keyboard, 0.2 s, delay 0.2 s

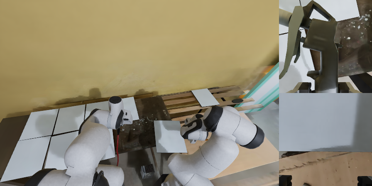R 457 1049 477, -1 100 0, -1 0 100, 78. L -126 832 444, -3 100 -1, 100 3 -1, 31. Camera 1088, 2 74 67, 100 -3 0

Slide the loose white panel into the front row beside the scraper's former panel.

R> x1 L> a1 r20 s6 q1 x31
